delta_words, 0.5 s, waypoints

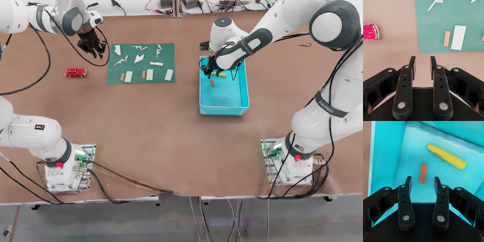R 154 960 731, 0 100 -1, 96 0 27, 43. L -438 843 776, -1 100 0, 100 1 -2, 25. Camera 1028, -2 90 43, 100 2 0

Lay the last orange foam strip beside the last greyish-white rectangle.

R right 1 down 50 near 1 tipaway 0 open 1 L right 0 tipaway 0 close 1
